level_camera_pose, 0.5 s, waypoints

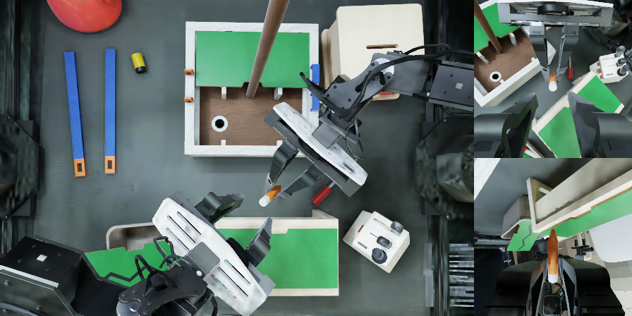R 67 501 -34, -50 56 -66, 71 -17 -68, 11. L 33 458 -59, 48 83 29, 72 -19 -66, 37. Camera 701, 3 100 3, 100 -3 0
R517625242450556434571483432011 L508614235548583529572481434037

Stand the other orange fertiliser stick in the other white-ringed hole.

R517626241450555433571480432000 L512618237549582530572482433038
